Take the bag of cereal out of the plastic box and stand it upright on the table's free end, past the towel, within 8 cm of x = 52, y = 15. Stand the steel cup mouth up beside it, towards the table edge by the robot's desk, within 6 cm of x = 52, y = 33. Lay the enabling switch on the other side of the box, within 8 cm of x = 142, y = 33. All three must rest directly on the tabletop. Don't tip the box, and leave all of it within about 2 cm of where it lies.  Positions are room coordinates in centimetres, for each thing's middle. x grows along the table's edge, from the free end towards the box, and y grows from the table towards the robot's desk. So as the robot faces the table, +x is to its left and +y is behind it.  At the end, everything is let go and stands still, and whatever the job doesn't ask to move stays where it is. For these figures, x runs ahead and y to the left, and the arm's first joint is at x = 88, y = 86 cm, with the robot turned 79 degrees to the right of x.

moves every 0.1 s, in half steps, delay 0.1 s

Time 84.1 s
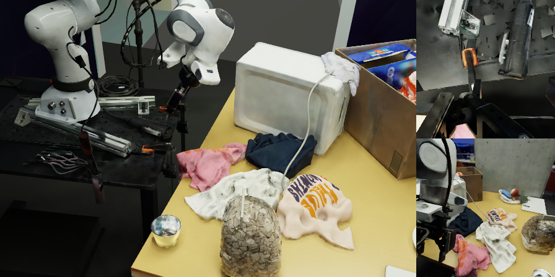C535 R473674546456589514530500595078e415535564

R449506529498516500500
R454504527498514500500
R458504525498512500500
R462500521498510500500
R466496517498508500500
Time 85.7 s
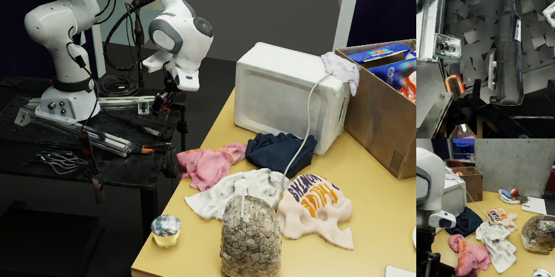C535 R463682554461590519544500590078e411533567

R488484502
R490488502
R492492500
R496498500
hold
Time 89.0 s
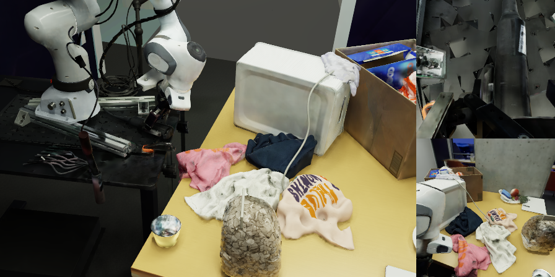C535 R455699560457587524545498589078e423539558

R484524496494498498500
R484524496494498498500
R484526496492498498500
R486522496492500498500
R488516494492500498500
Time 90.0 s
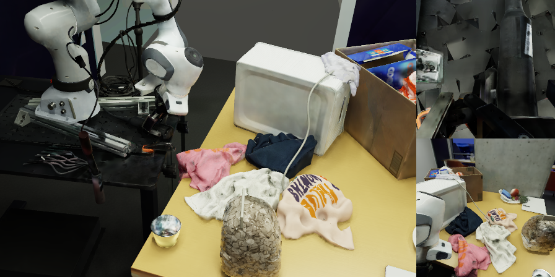C535 R454703560457587523545498589078e426541556

R492502498
hold
hold
R502496500
R502496500
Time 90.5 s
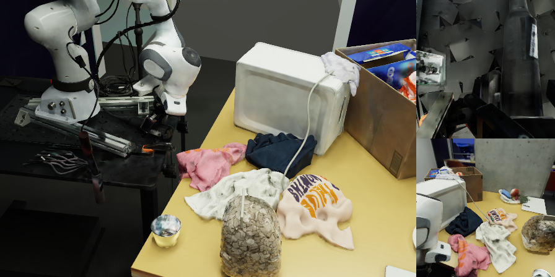C535 R452704560458588522545499589078e426541556

R502496498
R500496498
hold
hold
hold
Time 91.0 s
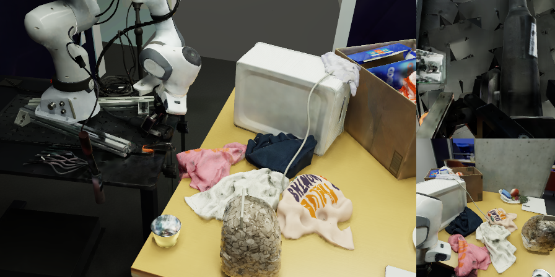C535 R453704560458588521545500589078e426541557

hold
R498500502500498500460
R500500500500498500460
R500500500500498500460
R500500500500500500460
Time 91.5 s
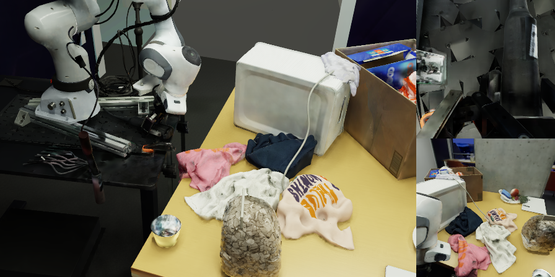C535 R453704560458588521545500590061e425541557

R500500500500500500460
R500500500500500500460
R500500500500500500460
R500500500500500500460
hold
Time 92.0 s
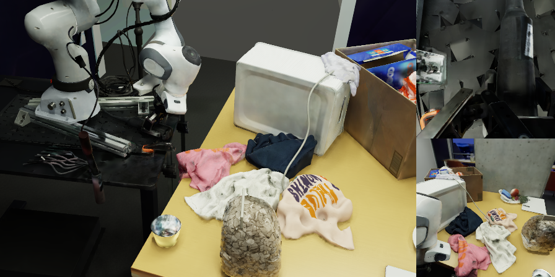C535 R453704560458588521544500590050e425541557

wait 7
R522482488
R542464479498500498490
R569456465498500496490
R585452457498500496490
R583458457498500496490
R583464457498500496490
R583468455
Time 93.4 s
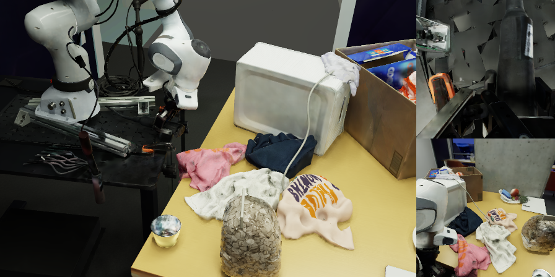C535 R465698555463591518544500590050e424540558

R577472459500500498490
R582458477502508502490
R586444498504516504490
R575424541508530508490
R565408581510540510490
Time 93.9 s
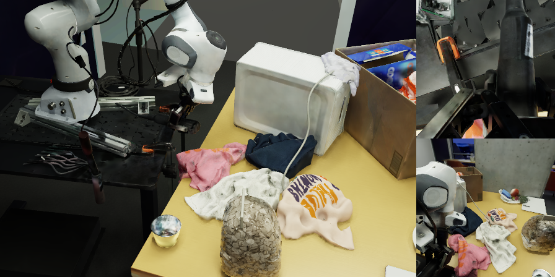C535 R478691549465592518548501588050e423539558

R552398613512546510490
R544390627512548510490
R540388631510548508490
R538390631508548506490
R540394633506548504490
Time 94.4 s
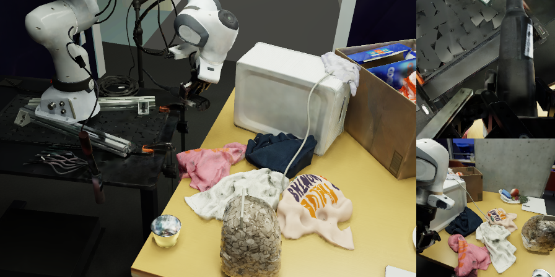C535 R487675567468590531570501571050e419536565

R540398635506548502490
R536414625506546502490
R530428613506544502490
R524442598506540502490
R528454595506542502490
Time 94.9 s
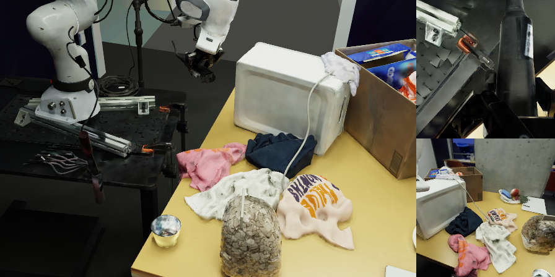C535 R494660589477589539587501550050e410533573

R534462595506544500490
R535472583506540498490
R537480585504542498490
R540484587504546498490
R535488571504540498490
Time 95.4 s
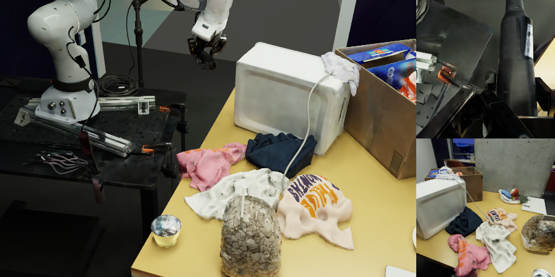C535 R499656604486589544596501527050e407532577

R539490577504542498490
R543494581504546498490
R537494565504538498490
R539496573506540498490
R543498579506546498490
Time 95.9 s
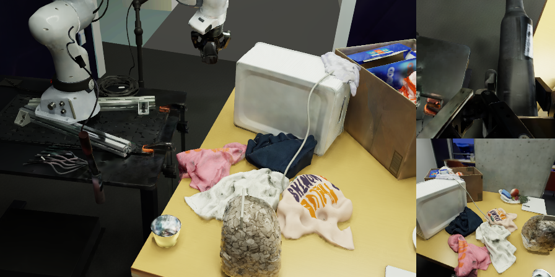C535 R504656616498589545600501504050e406532580

R539498565506538498490
R541500575506540500490
R547502581508546500490
R543502567508538500490
R545506575508540500490
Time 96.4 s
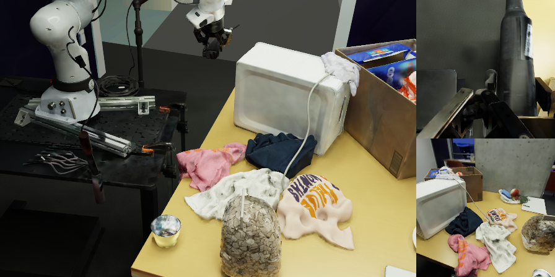C535 R509656627510590543598499480050e407532581

R551508581508546500490
R547504567508538500490
R551512575508540500490
R559516579508544500490
R555514565508534500490
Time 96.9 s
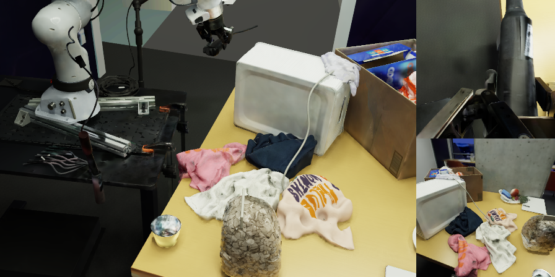C535 R513658637519589540592498460050e411533583

R559526571508536502490e586532494
R567536569508542502490e594540506
R565530557508538502490
R567546557510538500490
R571558553510538500490
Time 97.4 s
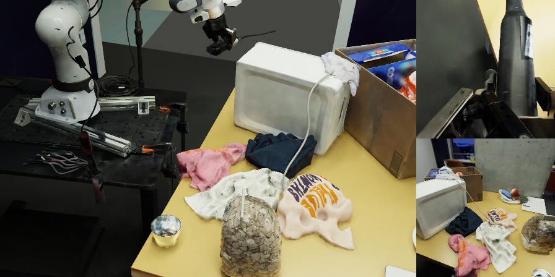C535 R520663648529589534579498439050e422537584

R571562547508538500490
R571574539506534500490
R571584531504530500490
R576590521504530498490
R564572515504522498490e553560569
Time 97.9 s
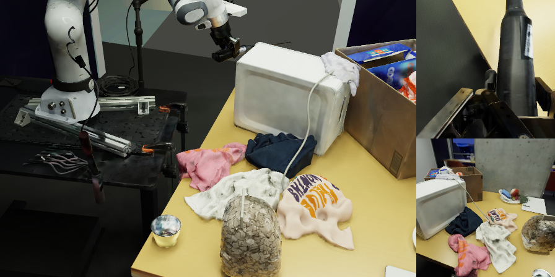C535 R528674653535589530565500424050e433545592

R564576509502520498490e553564565
R562580507502518498490
R566588505500516496490
R556572501500512496490
R558580499500514496490
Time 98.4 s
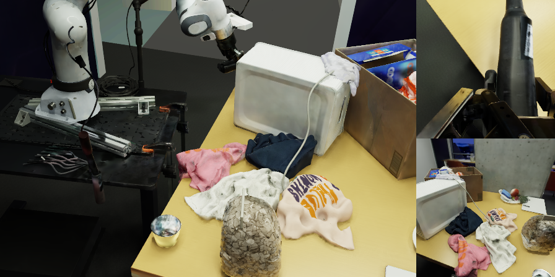C535 R534685654537589527556501417050e440553601

R558586499502516498490
R560592499502520498490
R550574501502516498490e539574545
R544574503502514496490e535574543
R538568507500508496490
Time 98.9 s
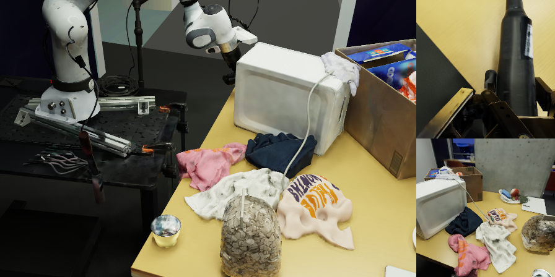C535 R541700652539589523549501413050e448564606

R534562509500506496490
R528560504
R524556498
R520550496
R518538498
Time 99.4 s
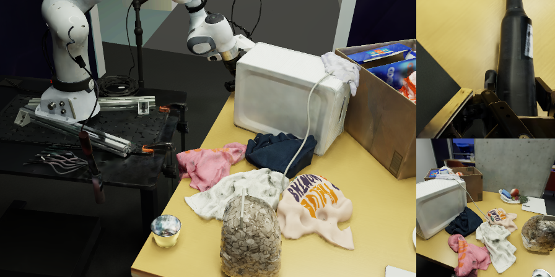C535 R543708653540589522546501411050e451571610

R516532500
R516530500
R514530500
R514534498
R514534496
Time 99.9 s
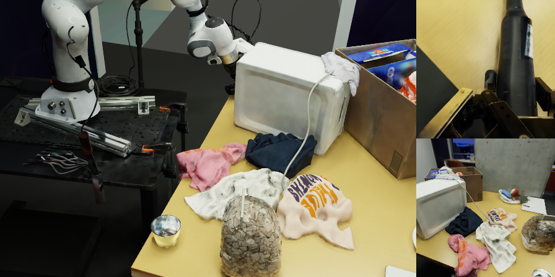C535 R544712653541589521546501411050e453575611

R514530496
R514524496
R514518498
R512516498
R512514498
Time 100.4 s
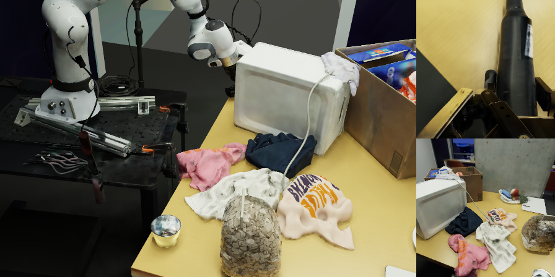C535 R544714653541589521545500411050e454577611

R510514496
R508512496
R504508498
hold
hold
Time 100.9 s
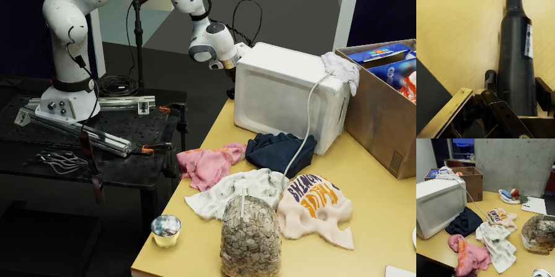C535 R546716653542588522545500411050e456579610

R496500502
hold
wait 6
R496500500500500500528
R496500500500500500528
R496500500500500500528
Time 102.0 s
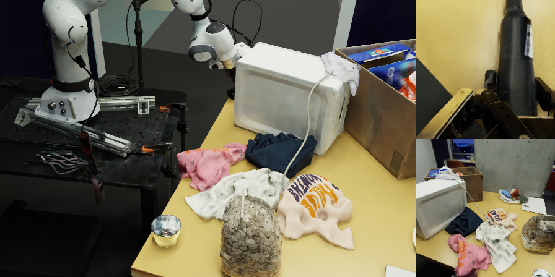C535 R546716653542588522545500411053e456579610

R496500498500500500521
R496502496500500502512
R496502496
R496502496
R496502496
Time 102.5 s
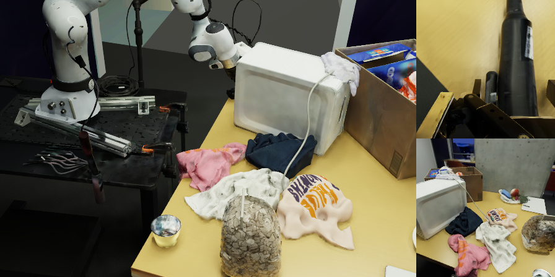C535 R546716653542588522545500411078e456579610

R496502496
R498502496
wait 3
R498472500
R498446502
R496416502
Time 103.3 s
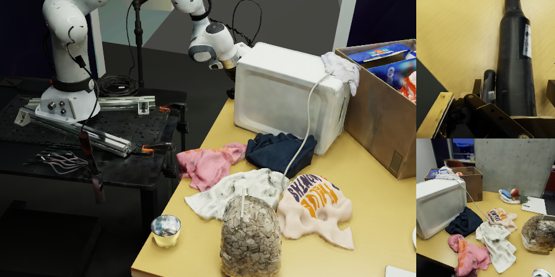C535 R546716653542588522545500411078e456579610

R490394504
R482378508
R472372512
R472406510
R474442506e450454517
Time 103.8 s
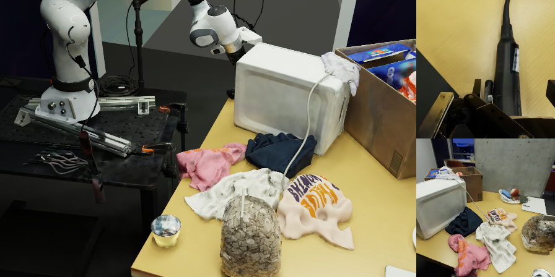C535 R547697654542588523547500412078e448567611

R480478500e472478514
R488498496
R494504498
hold
hold
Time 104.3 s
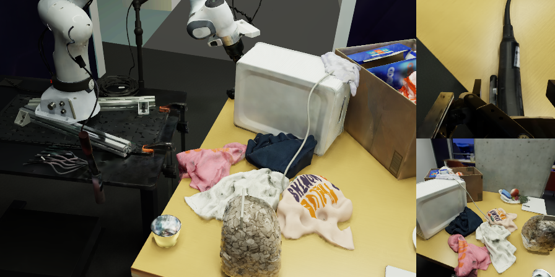C535 R544692654541588522545501411078e442561612

R502498504
R502498504
R502498504
R504498502
R504498502
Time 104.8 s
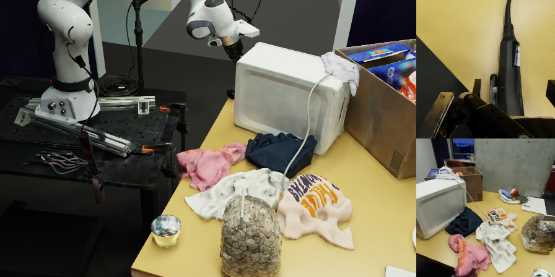C535 R544692654541588522545501411078e442561613

R504498502
R504498502
R502498502
hold
hold
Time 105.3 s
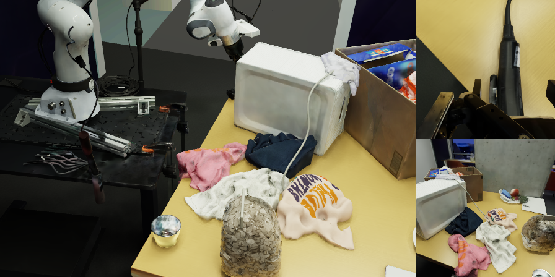C535 R544692654541588522546501411078e442561613

hold
hold
hold
hold
hold
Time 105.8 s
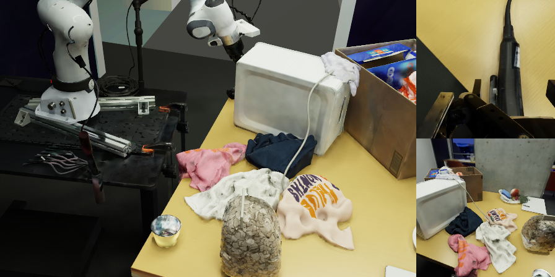C535 R544692654541588522545501411078e442561613

done
